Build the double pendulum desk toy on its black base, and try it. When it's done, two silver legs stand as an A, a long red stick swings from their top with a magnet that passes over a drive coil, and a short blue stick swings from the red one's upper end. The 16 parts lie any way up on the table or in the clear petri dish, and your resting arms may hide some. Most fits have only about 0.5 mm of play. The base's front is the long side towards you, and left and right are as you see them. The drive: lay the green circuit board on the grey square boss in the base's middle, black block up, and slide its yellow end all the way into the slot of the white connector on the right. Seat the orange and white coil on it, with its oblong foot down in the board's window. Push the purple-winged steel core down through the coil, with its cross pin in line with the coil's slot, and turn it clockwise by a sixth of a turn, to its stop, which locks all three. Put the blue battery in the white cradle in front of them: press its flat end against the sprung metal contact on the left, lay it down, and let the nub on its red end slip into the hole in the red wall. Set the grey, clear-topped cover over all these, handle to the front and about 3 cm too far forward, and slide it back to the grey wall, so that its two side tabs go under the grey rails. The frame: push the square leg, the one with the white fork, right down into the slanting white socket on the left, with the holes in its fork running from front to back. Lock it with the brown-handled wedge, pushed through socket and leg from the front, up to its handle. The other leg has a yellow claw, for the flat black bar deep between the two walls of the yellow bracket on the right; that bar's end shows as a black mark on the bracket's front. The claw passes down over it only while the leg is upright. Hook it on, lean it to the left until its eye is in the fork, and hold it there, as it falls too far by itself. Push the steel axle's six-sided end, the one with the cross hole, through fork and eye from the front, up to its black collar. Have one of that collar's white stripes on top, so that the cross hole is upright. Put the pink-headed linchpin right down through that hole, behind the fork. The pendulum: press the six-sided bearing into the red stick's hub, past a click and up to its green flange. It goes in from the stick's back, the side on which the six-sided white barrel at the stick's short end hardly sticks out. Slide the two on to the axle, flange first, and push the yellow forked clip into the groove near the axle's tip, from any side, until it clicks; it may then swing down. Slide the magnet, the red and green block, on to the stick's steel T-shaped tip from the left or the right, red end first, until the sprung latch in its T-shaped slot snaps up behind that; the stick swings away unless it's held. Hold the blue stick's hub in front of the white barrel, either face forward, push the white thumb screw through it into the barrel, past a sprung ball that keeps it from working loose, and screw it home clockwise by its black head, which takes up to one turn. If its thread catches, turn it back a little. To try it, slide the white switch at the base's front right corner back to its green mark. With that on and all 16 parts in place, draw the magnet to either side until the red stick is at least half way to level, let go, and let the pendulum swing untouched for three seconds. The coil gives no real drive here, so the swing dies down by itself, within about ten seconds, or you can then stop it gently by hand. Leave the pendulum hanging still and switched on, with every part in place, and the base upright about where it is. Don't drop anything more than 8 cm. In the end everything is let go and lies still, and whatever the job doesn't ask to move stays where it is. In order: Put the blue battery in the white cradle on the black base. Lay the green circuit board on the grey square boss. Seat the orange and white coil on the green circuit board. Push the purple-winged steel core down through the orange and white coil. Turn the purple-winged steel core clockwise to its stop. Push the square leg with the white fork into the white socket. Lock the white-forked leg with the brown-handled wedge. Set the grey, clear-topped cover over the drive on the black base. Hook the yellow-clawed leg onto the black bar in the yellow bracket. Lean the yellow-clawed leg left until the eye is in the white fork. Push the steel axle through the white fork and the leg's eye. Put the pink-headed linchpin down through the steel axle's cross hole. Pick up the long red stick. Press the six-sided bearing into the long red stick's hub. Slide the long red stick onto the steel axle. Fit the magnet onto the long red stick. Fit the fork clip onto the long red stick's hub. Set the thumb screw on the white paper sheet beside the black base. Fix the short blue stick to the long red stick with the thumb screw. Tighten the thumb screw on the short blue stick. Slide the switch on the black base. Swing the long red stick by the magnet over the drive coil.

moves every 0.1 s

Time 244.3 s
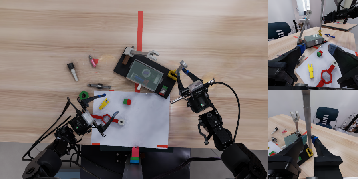C585 R535761294454517587588499547012e578720210 L478774264581501559559501419069e427729205

R499501499499507501490
R499501499499507501490
R499501499500507501490
R499502498500506501490
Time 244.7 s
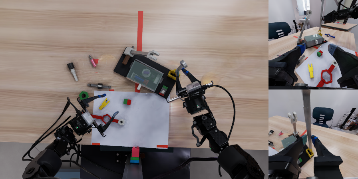C585 R535761294463517591593499538012e577721208 L478774264581501559559501419069e427729205

R499502498500506501490
R500501498499507501490
R499501498499507501490
R499501499500507501490
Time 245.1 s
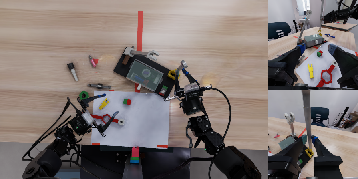C585 R535761294472516595596499529012e576723208 L478774264581501559559501419069e427729205

R499502499500507501490
R500502498499507501490
R500501498499504501490
R499501498
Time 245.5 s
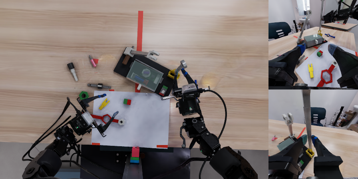C585 R535761294479516596598500522012e574725207 L478774264581501559559501419069e427729205

R500502499
R500502498
R500502499
hold
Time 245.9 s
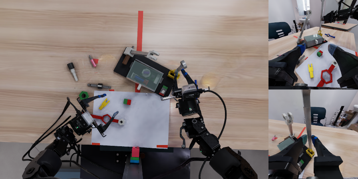C585 R535762294479517596598500522012e574725207 L478774264581501559559501419069e427729205

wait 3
R500501498
R499502497500501500490
R499501498
hold
hold
